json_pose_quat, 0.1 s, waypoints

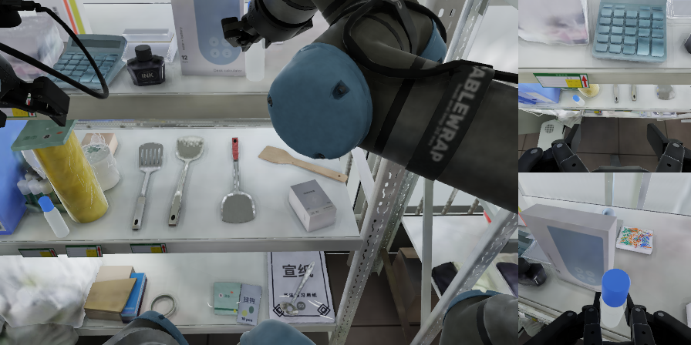R 480 -4 981, 74 23 -64, 30 -95 0, 31. L 370 343 903, 49 3 -87, 3 -100 -2, 87. Camera -112 1 1228, 74 -2 -67, -2 -100 0
{"right": {"position": [0.480, -0.004, 0.981], "rotation": [0.064, -0.894, -0.139, -0.422], "gripper": 0.031}, "left": {"position": [0.370, 0.343, 0.903], "rotation": [0.012, -0.967, -0.011, -0.252], "gripper": 0.087}}

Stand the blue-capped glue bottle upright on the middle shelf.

{"right": {"position": [0.429, 0.026, 1.021], "rotation": [0.111, -0.874, -0.222, -0.418], "gripper": 0.000}}
